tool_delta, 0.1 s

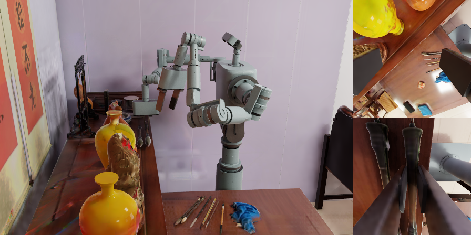R -184 789 1977, 0 100 0, 99 0 12, 14. L -48 475 1435, -28 96 -4, 57 20 79, 88. Camera 1059, 0 34 94, 100 0 0

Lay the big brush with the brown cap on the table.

R500500508500500500486 L500500500500500500500
